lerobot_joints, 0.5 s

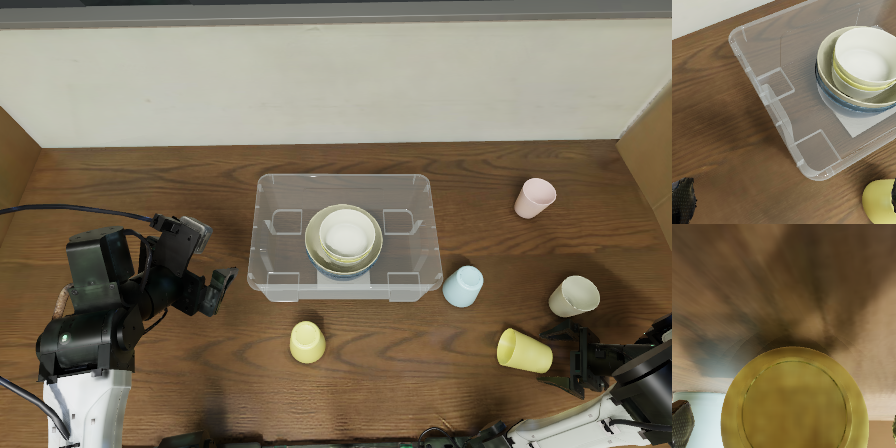R joints -62 116 68 -73 -28 37, 173 -415 39, 21 63 -75, -95 32 1, 87. L joints 8 60 67 -53 29 27, 290 214 287, 67 -38 -64, -49 -87 0, 92. Camera 21 20 883, 49 -2 -87, -3 -100 1
{"right_j1.pos": -62.2, "right_j2.pos": 116.0, "right_j3.pos": 67.6, "right_j4.pos": -72.9, "right_j5.pos": -28.2, "right_j6.pos": 36.9, "right_grip.pos": 93, "left_j1.pos": 7.7, "left_j2.pos": 60.3, "left_j3.pos": 66.9, "left_j4.pos": -52.6, "left_j5.pos": 28.9, "left_j6.pos": 26.7, "left_grip.pos": 99}

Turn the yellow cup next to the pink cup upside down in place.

{"right_j1.pos": -62.2, "right_j2.pos": 116.8, "right_j3.pos": 67.2, "right_j4.pos": -72.9, "right_j5.pos": -29.2, "right_j6.pos": 35.7, "right_grip.pos": 75, "left_j1.pos": 7.7, "left_j2.pos": 60.3, "left_j3.pos": 66.9, "left_j4.pos": -52.6, "left_j5.pos": 28.9, "left_j6.pos": 26.7, "left_grip.pos": 99}
